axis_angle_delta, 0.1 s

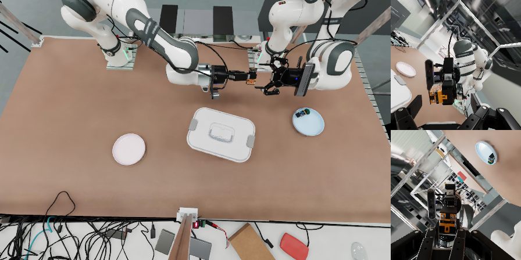R 398 260 375, 2 100 0, -71 1 -70, 31. L 399 281 373, -4 -100 -2, -71 2 70, 89. Camera 836 28 933, -33 0 -95, -2 100 0

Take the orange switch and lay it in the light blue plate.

right position: -0.1 -0.1 0.1; rotation: -0.44 -0.47 0.76 0.1; gripper: 0.0
left position: 0.0 -1.4 0.3; rotation: -0.55 0.26 0.80 1.8
